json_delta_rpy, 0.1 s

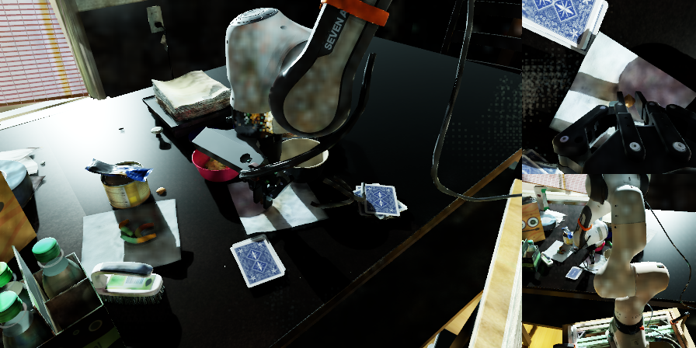R 516 89 20, 2 -1 -100, 99 -11 2, 21. Camera 204 509 480, 48 -64 -61, -81 -58 -3

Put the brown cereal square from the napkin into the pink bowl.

{"arm": {"grip": 0.00}}
